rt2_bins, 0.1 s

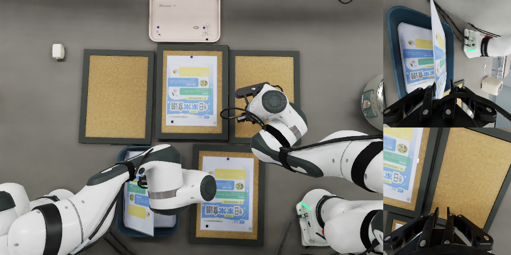R 356 -236 90, 0 0 -100, 25 -97 0, 27. L 127 153 176, 1 58 -82, 0 82 58, 40. Camera 209 -1 1267, 9 0 -100, 0 -100 0

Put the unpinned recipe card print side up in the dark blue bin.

0 128 128 128 128 128 128 180 128 128 128 128 128 128 140
